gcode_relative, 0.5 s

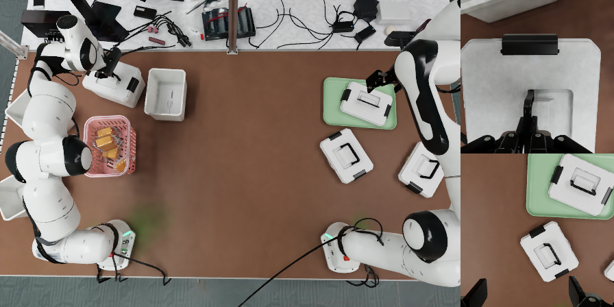R 528 -516 477, -7 -1 -100, 0 -100 1, 89. L 738 557 179, -3 1 -100, -94 34 3, 10. Camera 142 -3 1302, 19 0 -98, 1 -100 0

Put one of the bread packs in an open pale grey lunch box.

T2 G91 G1 X-1.0 Y-0.3 Z23.6 A0.0 B0.0 C0.4 S72.5
